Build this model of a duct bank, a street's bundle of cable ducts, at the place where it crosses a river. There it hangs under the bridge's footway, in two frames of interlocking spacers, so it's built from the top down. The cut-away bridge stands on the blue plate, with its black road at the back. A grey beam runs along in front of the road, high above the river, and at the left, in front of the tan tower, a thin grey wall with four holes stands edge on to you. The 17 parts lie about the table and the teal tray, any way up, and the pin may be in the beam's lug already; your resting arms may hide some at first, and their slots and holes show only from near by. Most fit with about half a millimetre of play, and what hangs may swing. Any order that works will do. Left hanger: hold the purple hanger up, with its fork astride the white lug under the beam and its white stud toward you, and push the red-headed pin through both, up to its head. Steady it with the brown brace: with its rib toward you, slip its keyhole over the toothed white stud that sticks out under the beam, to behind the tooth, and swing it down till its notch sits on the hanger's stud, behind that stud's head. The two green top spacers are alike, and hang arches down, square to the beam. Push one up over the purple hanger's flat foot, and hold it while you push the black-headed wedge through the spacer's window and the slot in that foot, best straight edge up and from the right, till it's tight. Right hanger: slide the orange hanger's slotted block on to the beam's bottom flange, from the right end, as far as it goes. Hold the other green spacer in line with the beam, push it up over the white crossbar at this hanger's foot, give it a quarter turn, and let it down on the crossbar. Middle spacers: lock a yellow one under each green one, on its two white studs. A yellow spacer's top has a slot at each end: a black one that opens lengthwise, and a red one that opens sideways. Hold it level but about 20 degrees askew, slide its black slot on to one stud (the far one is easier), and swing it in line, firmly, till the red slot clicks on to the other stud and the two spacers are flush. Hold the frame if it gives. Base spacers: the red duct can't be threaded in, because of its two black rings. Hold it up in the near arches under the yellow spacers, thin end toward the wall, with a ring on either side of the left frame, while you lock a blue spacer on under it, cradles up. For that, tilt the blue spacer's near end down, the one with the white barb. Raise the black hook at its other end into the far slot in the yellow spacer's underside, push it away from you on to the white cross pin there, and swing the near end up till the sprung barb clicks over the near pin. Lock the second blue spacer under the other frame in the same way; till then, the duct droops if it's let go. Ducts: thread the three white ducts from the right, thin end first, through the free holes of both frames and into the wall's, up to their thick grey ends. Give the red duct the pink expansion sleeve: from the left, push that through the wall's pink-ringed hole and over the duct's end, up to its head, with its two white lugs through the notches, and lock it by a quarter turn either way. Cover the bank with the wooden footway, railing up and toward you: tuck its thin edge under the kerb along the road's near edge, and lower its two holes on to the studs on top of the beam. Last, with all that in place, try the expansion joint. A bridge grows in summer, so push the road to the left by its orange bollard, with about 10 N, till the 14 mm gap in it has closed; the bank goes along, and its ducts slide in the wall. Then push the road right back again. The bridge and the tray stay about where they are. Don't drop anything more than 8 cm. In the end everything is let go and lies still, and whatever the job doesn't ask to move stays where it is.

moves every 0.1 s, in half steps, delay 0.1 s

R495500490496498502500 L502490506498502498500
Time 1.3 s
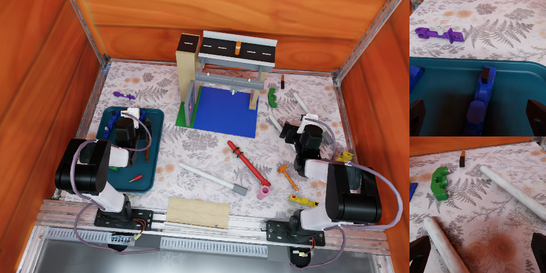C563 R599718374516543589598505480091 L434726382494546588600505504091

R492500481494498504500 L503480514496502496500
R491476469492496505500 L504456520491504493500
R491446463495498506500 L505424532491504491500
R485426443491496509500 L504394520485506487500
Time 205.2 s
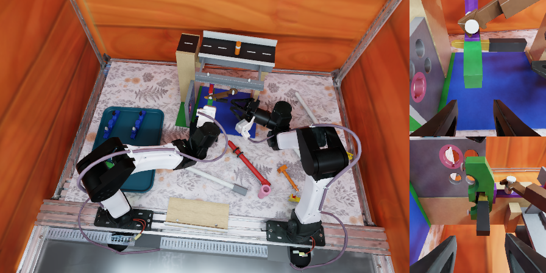C563 R530699383412502547498400502045 L508701372518535592598499481034

R571530438438552503500 L457556485488490525500
R581542435430560504500 L461552485488492523500
R585550435424562502500 L463548487488492521500
R589564435420566502500 L465548487490492521500
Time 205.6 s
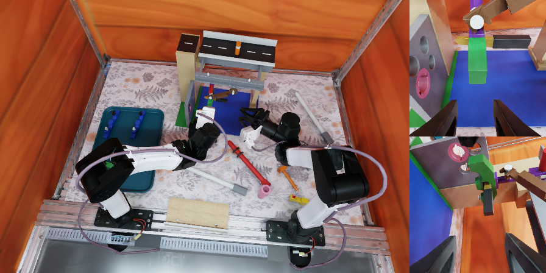C563 R538699374422512561502402522045 L507702371517536592598500482034

R589576429416566503500 L469542488489494519500
R588578427414566503500 L477530492493496515500
R588576425414566503500 L488518495495498510500
R590580416414566503500 L494510498496500506500
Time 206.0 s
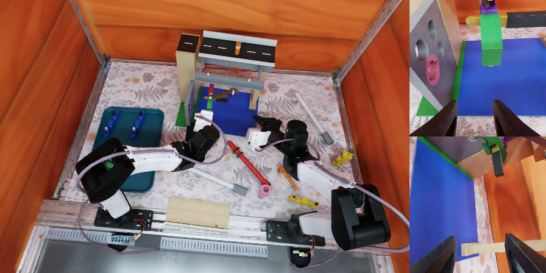C563 R550701365445534576517415550045 L503706370511540591599507485034

R589582409412566501500 L498504498
R591578406414568501500 L500502500
R591566406418568503500
R590566402418568501500
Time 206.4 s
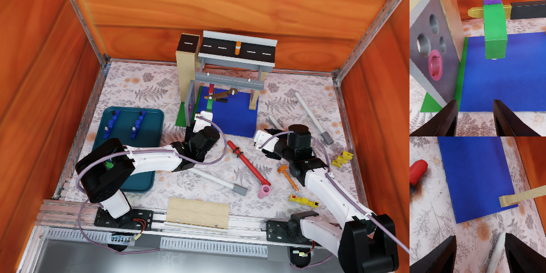C563 R562709355467562571537439570045 L503708369510542590598509485034

R590568396416568501500
R590562392416568501500
R591558390418570501500
R585554387418566501500
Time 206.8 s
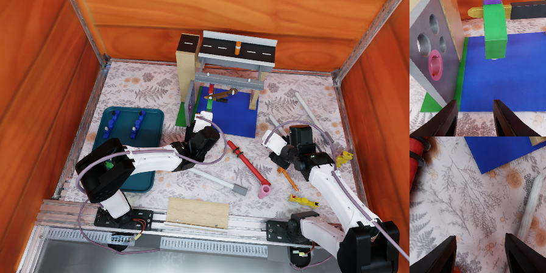C563 R572716344485584552559465573045 L503708369510542590598509485034

R579550383420564500500
R564540393430554502500
R552532399438546503500
R535520417452534504500 L506490504502500496500
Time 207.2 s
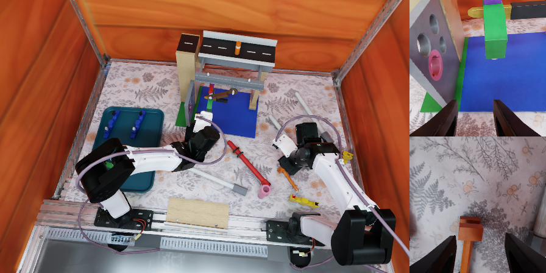C563 R583722333495597525579488560045 L503708369510542590598509485034

R525512432462524503500 L511482507504500494500
R512504447474514502500 L511482507504500494500
R507502457480510502500 L511482507504500494500
R505500465484508501500 L510482505504500494500
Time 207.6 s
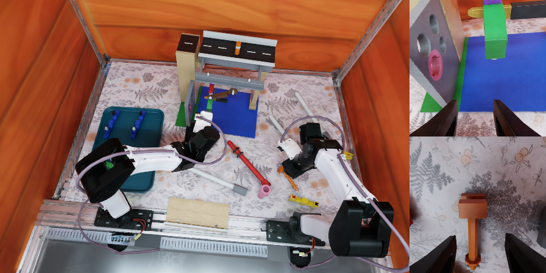C563 R586724328496599513585496553045 L503708369510542590598509485034

R505500467486506501500 L511482507504500494500
R506500469486506501500 L511482507504500494500
R506500469488506501500 L511482507504500494500
R504498474488504501500 L512482505504500494500
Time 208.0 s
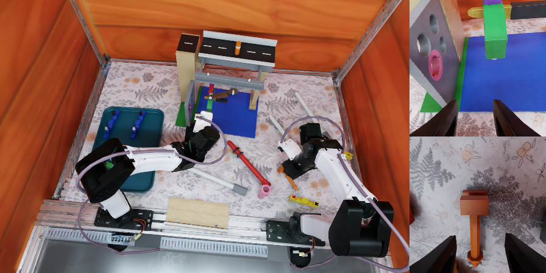C563 R587725327496599511586497551045 L503708369510542590598509485034

R502498480492502501500 L510484505504500494500
R501498488 L506488505
R501500492 L504494502
hold
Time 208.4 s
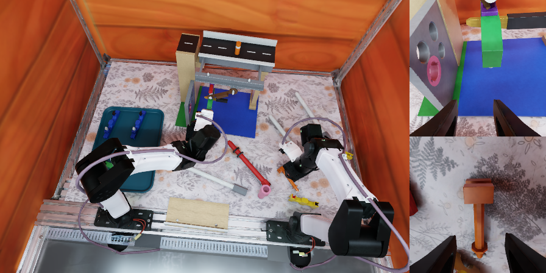C563 R587724324496600507586500550045 L504706370511540591599507485034

hold
hold
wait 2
R496510502
R494520504504498500500
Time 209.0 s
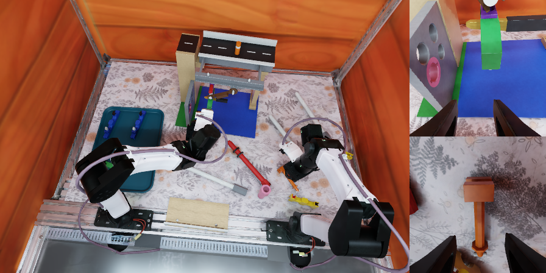C563 R587724324496600506587500550045 L504705370511540591599506485034

R490532505504498504500
R484542505505498508500
R485542507504498506500
R485542509504498506500
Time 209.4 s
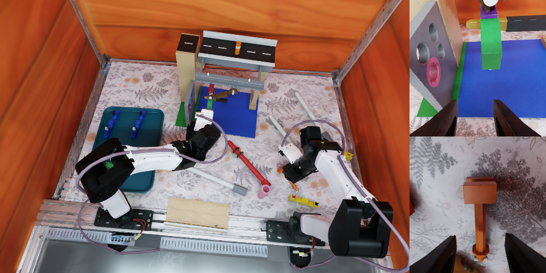C563 R587727323496600507587500550045 L504705370511540591599506485034

R487540511504498506500
R487540509
R487532507
R488530505500500504500
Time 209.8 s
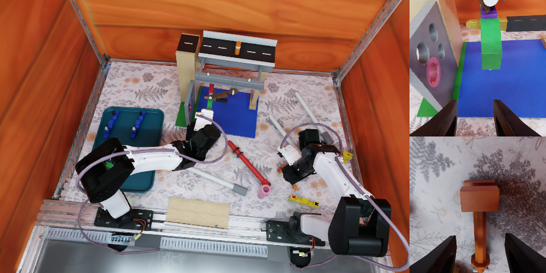C563 R587731324496600508587499550045 L504705370511540591599506485034

R490530503
R490534501496500502500
R492536501
R494532500
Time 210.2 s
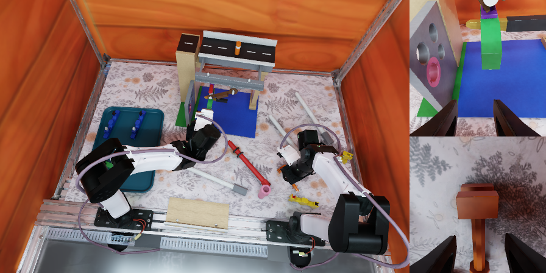C563 R587733325496600509587499550045 L504705370511540591599506485034

R496528498498498500500
R494524498
R494522498
R494520496
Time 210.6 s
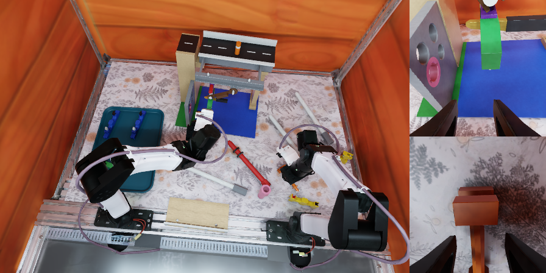C563 R587734325496600509587499549045 L504705370511540591599506485034

R494520496
R496520494
R496516496
R496510498
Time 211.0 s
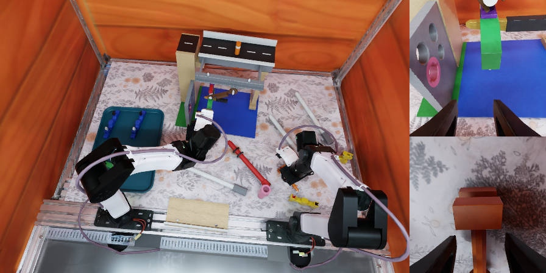C563 R587736324496600507587499550045 L504705370511540591599506485034

R496504502
hold
hold
hold
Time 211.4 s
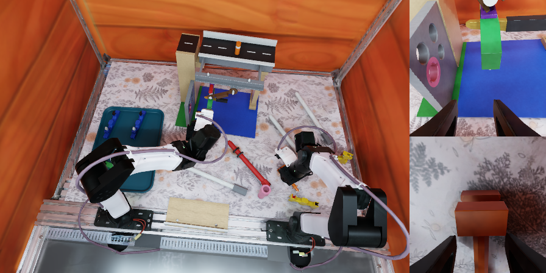C563 R587736325496600508586499550045 L504705370511540591599506485034

hold
R500500498498500500460
R500500498498500500460
R500500500498500500476
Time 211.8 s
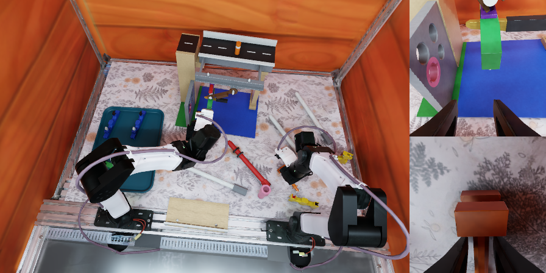C563 R587737325496600508586499550018 L504705370511540591599506485034

R500498502500500500489
R500498502500500500489
R500498502500500500489
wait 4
R500480502
R500462504502500500490
R500432504
R500404504
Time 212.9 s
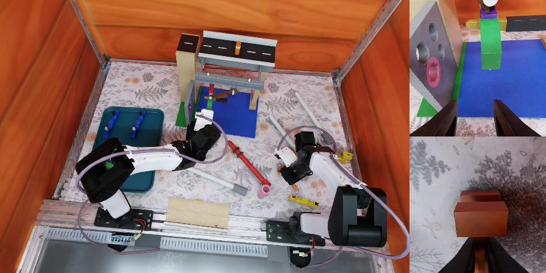C563 R587736324496600507586500550011 L504705370511540591599506485034

R497396512512502501490
R493404511514506503490
R482424524527512506490
R472436546541516509490
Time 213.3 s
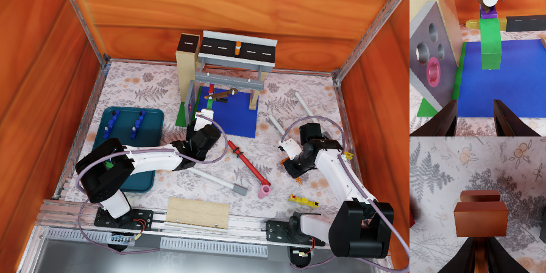C563 R586723328496599514587496549012 L504705370511540591599506485034

R466426579561524511490
R464414605577532512490
R462406621587536515490
R460400630594540516490
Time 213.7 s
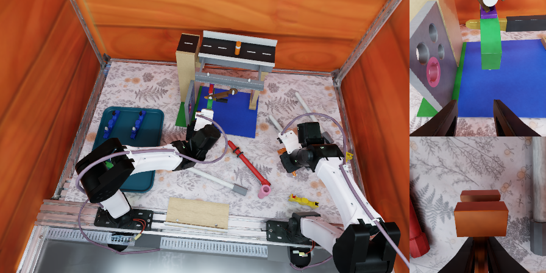C563 R580715336494592538591490540012 L504705370511540591599506485034

R463396639596542518490
R464392645598546520490
R468378647604546522490
R468370647606548523490
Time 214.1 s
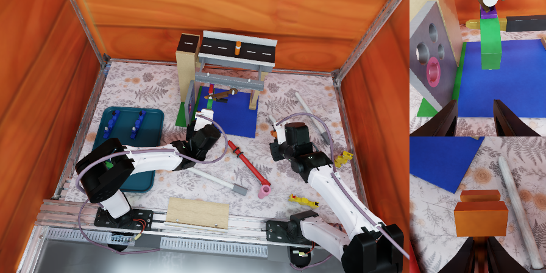C563 R572708350496575565596484524012 L504705370511540591599506485034

R470354645610548525490
R469336643615546529490
R478340622607542527490
R486348597599536528490
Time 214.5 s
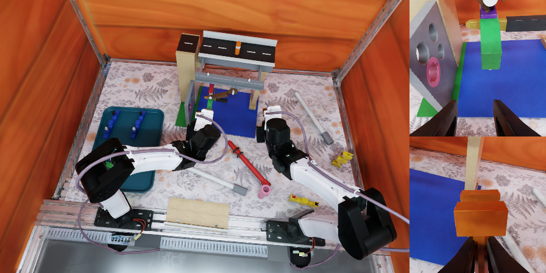C563 R563700371506541591599485501012 L504705370511540591599506485034

R495360567582530525490
R500368548568522523490
R504380530554516518490
R506394520541512515490
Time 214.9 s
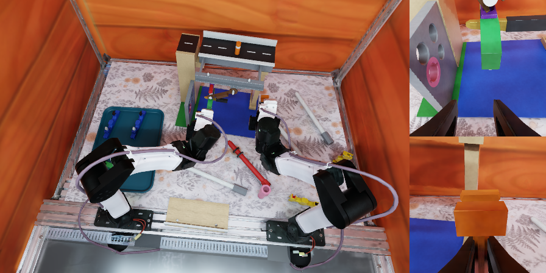C563 R560693381514517598599493487012 L504705370511540591599506485034

R505412514531508510490
R505428512525506506490
R503434510523506506490
R503438510520506504490
